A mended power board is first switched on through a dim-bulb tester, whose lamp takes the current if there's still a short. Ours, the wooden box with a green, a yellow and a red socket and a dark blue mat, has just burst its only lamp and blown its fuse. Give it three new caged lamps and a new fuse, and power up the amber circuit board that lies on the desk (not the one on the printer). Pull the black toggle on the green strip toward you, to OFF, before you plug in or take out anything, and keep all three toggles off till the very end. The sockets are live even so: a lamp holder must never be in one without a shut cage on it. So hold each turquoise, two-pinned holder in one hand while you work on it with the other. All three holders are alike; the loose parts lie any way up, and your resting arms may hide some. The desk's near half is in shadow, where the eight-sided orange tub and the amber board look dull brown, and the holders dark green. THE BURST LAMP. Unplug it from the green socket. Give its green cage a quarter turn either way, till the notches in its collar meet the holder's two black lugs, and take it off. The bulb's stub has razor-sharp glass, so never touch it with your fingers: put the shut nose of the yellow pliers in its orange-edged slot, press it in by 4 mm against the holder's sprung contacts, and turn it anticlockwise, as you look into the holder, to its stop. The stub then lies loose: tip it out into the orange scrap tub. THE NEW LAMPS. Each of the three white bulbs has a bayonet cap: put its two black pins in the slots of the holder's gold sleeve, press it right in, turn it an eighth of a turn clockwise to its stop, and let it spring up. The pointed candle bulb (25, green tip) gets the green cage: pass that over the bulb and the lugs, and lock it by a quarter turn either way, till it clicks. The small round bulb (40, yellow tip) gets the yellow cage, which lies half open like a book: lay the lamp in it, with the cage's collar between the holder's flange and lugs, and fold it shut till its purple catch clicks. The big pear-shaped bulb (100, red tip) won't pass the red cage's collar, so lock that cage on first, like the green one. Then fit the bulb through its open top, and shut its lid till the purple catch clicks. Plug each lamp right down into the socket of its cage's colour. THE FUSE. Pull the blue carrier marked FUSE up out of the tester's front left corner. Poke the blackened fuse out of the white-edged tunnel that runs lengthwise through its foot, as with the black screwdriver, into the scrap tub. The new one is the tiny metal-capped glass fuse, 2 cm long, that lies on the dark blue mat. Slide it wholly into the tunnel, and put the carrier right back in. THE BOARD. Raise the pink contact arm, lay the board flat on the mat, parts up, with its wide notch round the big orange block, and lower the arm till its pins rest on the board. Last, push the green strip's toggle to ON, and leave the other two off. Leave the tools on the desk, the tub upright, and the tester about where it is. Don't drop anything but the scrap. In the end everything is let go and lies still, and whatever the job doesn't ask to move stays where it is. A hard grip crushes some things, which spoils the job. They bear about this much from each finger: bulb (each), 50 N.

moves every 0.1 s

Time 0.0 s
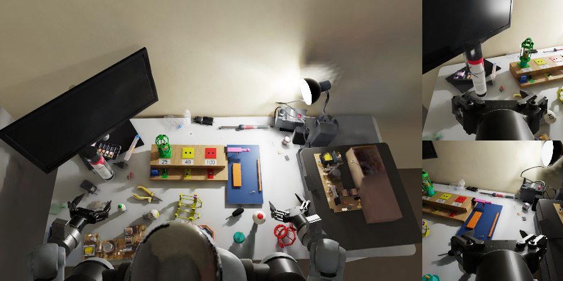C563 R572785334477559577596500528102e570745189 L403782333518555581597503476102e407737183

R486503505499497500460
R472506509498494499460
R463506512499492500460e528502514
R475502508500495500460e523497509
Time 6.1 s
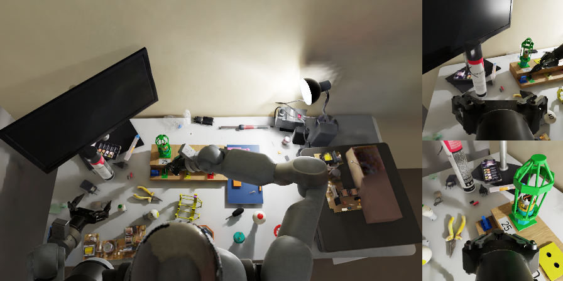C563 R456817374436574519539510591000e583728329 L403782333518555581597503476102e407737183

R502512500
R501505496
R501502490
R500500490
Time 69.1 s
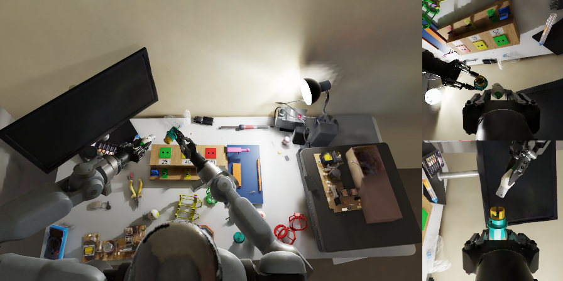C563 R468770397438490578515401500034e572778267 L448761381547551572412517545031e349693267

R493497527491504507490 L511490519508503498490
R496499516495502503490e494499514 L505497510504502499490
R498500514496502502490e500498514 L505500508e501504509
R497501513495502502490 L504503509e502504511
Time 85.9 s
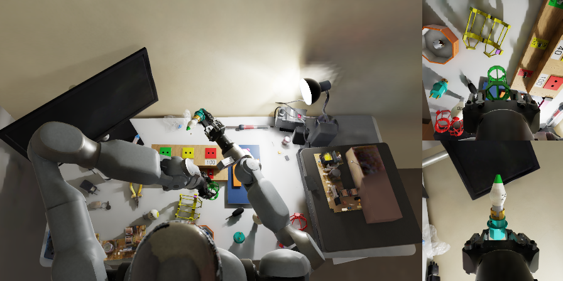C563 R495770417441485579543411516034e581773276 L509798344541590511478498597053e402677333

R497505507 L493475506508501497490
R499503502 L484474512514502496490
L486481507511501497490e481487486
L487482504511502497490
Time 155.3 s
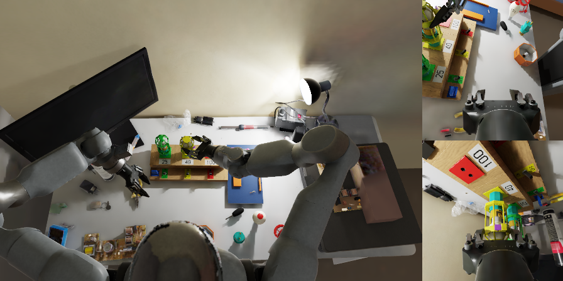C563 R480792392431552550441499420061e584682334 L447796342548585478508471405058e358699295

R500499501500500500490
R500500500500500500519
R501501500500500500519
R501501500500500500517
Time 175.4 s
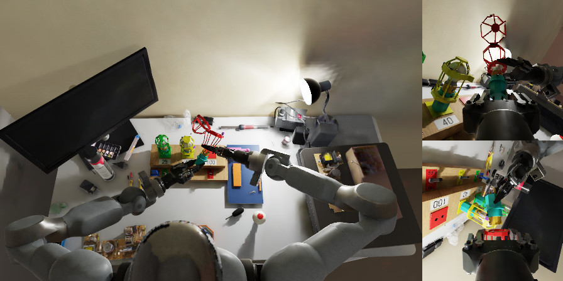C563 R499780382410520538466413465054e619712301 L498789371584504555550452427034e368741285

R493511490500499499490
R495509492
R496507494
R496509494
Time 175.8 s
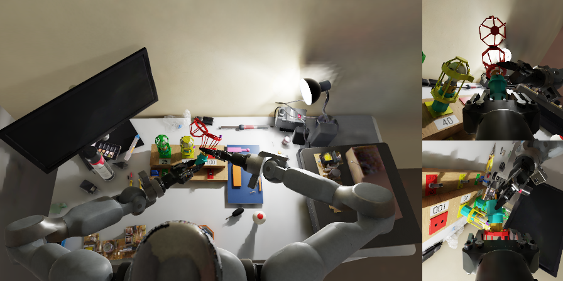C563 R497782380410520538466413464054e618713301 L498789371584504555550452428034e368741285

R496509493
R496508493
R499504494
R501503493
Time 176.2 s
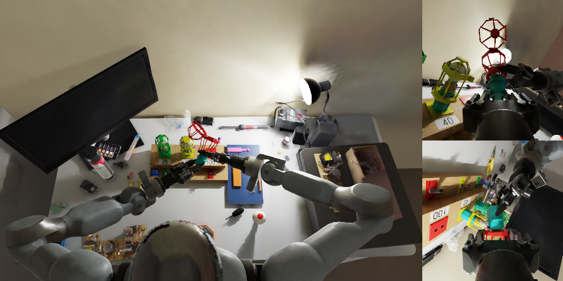C563 R496784378409520537466413464054e618714302 L498789371583504555550452428034e367741285

R501503494
R500504496
R498506495
R497508494
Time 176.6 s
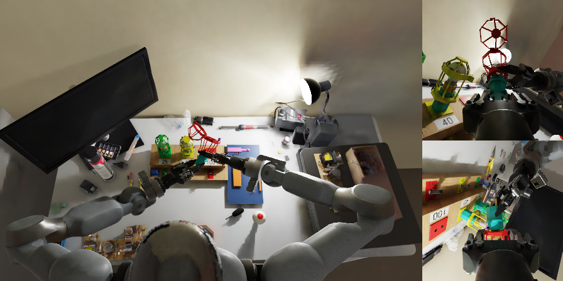C563 R496784377410520538466413464054e619714301 L498789371584504555550452428034e367741285

R497508494
R498506494
R498504495
R498503495
R498503495
R498503495
R498503496
R499503496
R499502496
R500501499
R501499501
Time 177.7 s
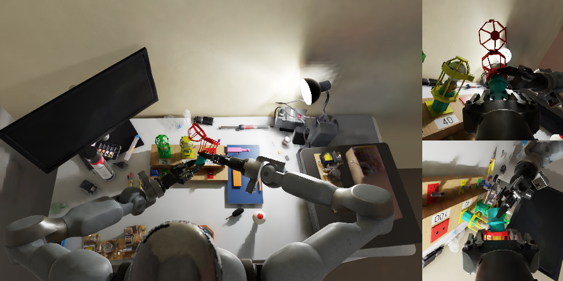C563 R496785377410521538465413465054e618714301 L498789371584504555550452428034e367741285

R503497504
R504495507
R505494510
R506493511
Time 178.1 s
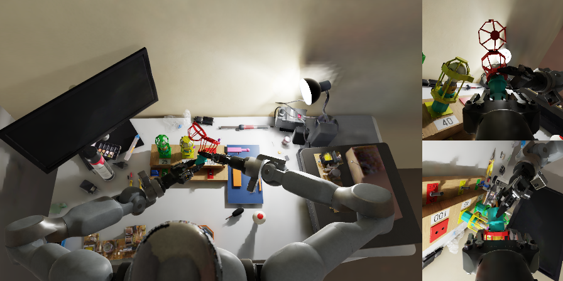C563 R496784377409521536466413465054e618713301 L498788371584503555550452427034e367741285

R505495509
R504497507
R504499505
R504499505
R504499505
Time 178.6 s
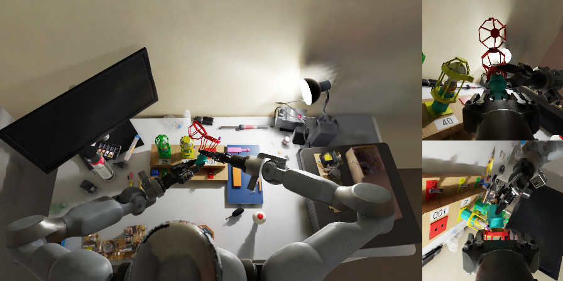C563 R496783378409521536466413465054e618713302 L498789371584503555550452427034e367741285

R503499505
R502499503
R501499502
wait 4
R499503498498500500490
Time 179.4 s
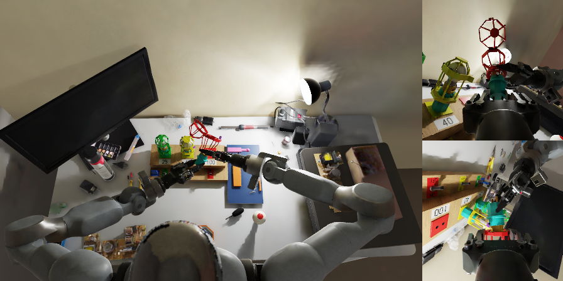C563 R497783379410521537466413465054e619713301 L498789371584503555550452427034e367741285

R498505496497500499490
R497506495
R495504494
R497503492
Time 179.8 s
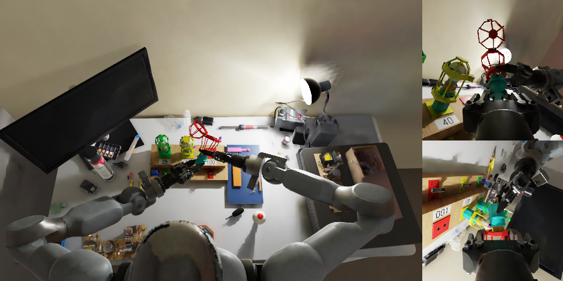C563 R497784379410522537465413467054e619713301 L498789371583504555550452428034e367741285

R499502491
R499502493
R498503495
R496504494
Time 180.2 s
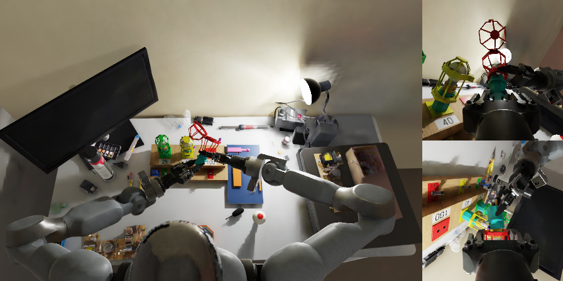C563 R496784377410522537465413467054e619713301 L498789371583504555550452428034e367741285

R496506493
R495505493
R496504493
R497503495
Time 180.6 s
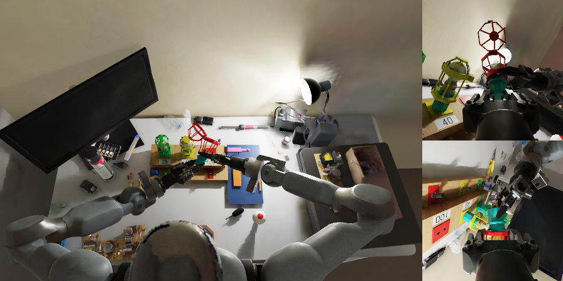C563 R496785377410522537464413467054e619713301 L498789371584504555550452428034e367741285

R498502495
R498502495
R498502496
R499502497
R499501498
R499501498
R499501498
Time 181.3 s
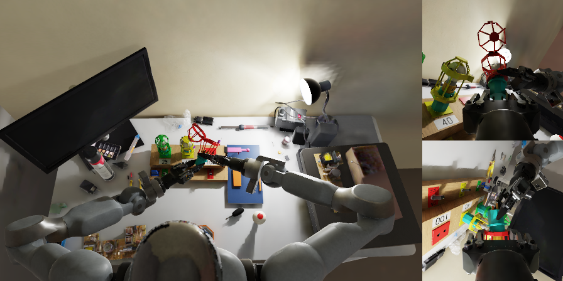C563 R495786376410523537465412467054e619714301 L498789371584504555550452427034e367741285

hold
hold
hold
R499502499503503501490
R498503497506506501490
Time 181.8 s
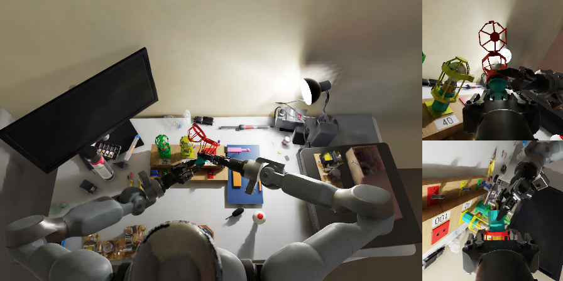C563 R495786376411521540464413465054e619714301 L498789371583504555550452428034e367741285

R497505494506506501490
R497505494506506500490
R499504497503504500490
R499502498
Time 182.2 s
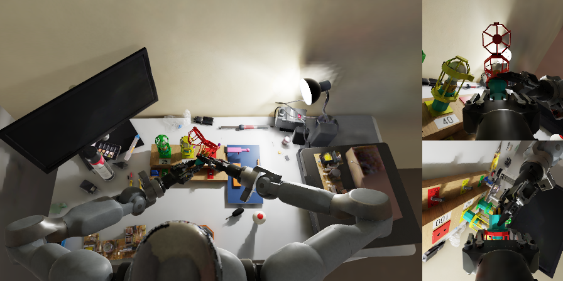C563 R494787375414517548462416462054e619717299 L498789371584504555550452428034e367741285

R500502499497502497490 L499500501503497504490
R500502499495504494490 L499500501506494508490
R500499498495505493490 L500497500506493508490
R500499498495505492490 L500497500505493508490
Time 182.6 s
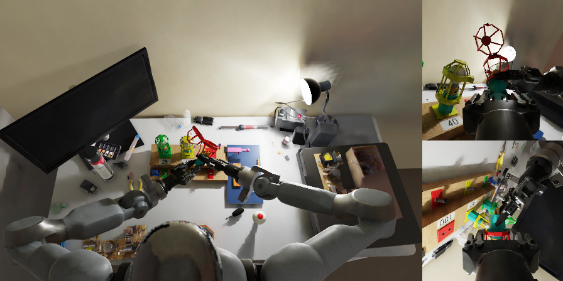C563 R495788375419528552452418469054e620714299 L498790371578508562560464429034e367741285

R500499498495506492490 L500498500506493508490
R500499498495506493490 L500498500506493509490
R500500498495505493490 L500499499506493509490
R500499499495505493490 L500498500506493508490
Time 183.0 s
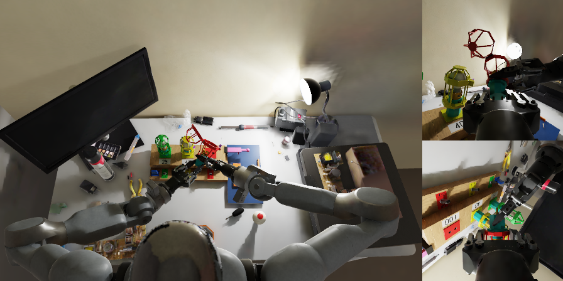C563 R495788375427540556441421480054e620712299 L497790371570512570571479432034e367742284

R500499499495505493490 L500498501506493508490
R500499500495506493490 L500498501506492509490
R500499500495506492490 L499499501505492509490e507512496
R500499499495505492490e496501506 L499499500505493508490e508513495
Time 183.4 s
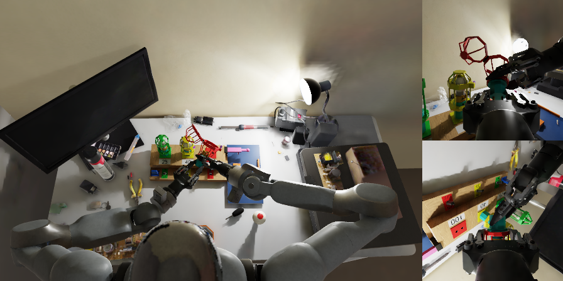C563 R496789375437552558432428491054e619710302 L497790371561515578579494439034e370745284

R499498500495505493490e495502507 L499497501506493508490
R500499500495506493490 L499498501506492509490
R500499500495506493490 L499499501506492509490
R500499500495506493490 L500499501506493509490
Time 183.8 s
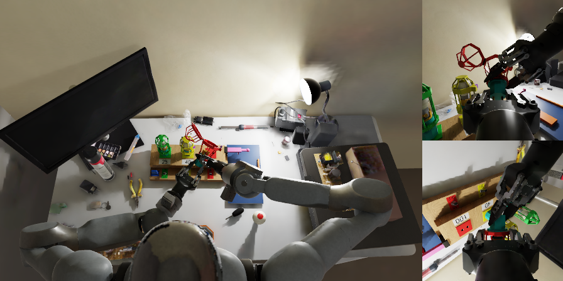C563 R496789375448562559424435502054e616710306 L497789372551514585585510448034e374750284

R500499500495505492490 L499500501506493509490
R500499500495505492490 L499499500506492509490
R499498500497503496490 L499499500504495505490
hold
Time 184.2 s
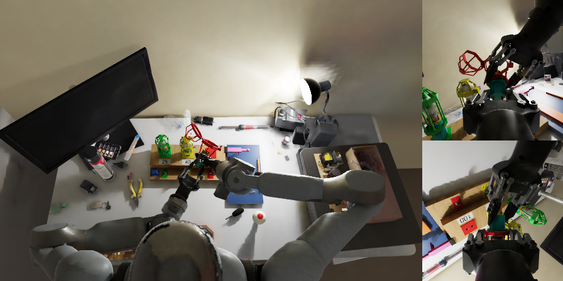C563 R496789375457569558420442510054e612709312 L497789372542513590587521456034e378754285

R501498501
R502497503
R503495504
R502496504
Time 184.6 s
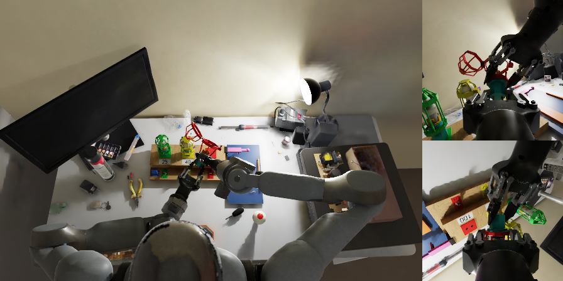C563 R497789375457570557420442510054e612709311 L497788372543512590587521456034e378754285

R502497504 L500502500
R502498504 L500502500
R501498504
R501497504
R501497503
R501497503
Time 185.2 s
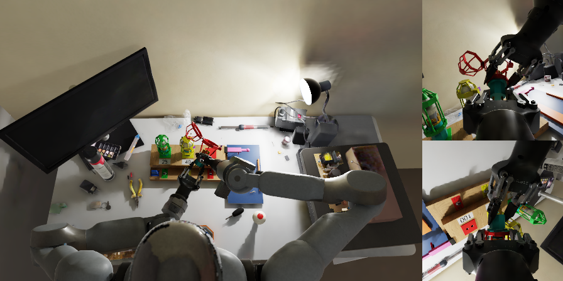C563 R497789375457570557420442510054e612709311 L497788372542512590587521456034e378754285

R501498503
R501498503
R501498502
R501498502
R500500500
R498502498
R498503497
R498503497500500500519 L500502499
R499503497500500500519
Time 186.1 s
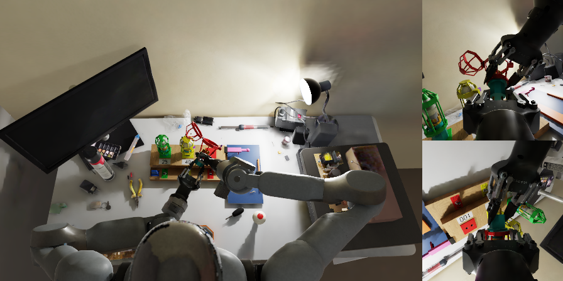C563 R497788376457569558420441510060e612709311 L497789372542513590587522456034e378755285

R499503497500500500517
R498504495499499500507 L501496500
R498505494 L501496500
R499504495 L501497500
